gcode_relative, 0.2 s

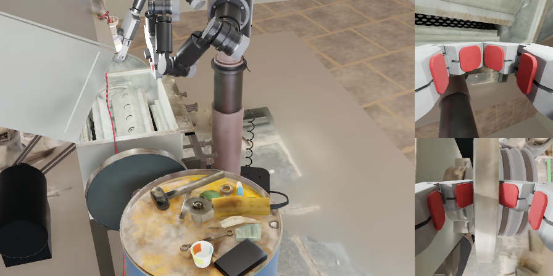R 588 -211 81, 42 16 -90, 33 -95 -1, 15. L 327 58 164, 6 -34 -94, 36 -87 34, 0. Base. Head 24 60. Camera -89 2080 1378, 7 -79 -61, -100 -9 0

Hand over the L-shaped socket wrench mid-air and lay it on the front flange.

T1 G91 G1 X-0.9 Y-0.4 Z-1.1 A0.1 B0.1 C-0.4 S13.8
